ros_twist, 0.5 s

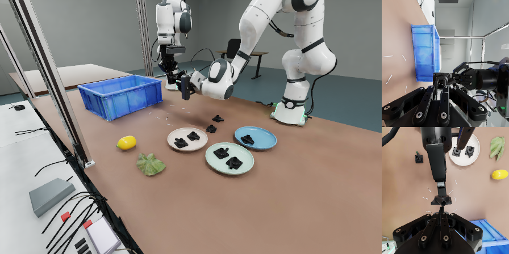R 428 -73 258, 1 0 -100, 100 -4 1, 2. L 432 -16 247, 1 -100 0, 0 0 100, 18. Camera 1082 696 479, -64 -59 -49, -67 74 0

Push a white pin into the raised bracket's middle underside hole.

right_twist: {linear: {x: -0.001, y: 0.003, z: -0.001}, angular: {x: 0.00, y: 0.00, z: -0.01}}
right_gripper: {position: 0.000}
left_twist: {linear: {x: 0.000, y: 0.001, z: -0.004}, angular: {x: 0.00, y: 0.00, z: 0.00}}
left_gripper: {position: 0.000}
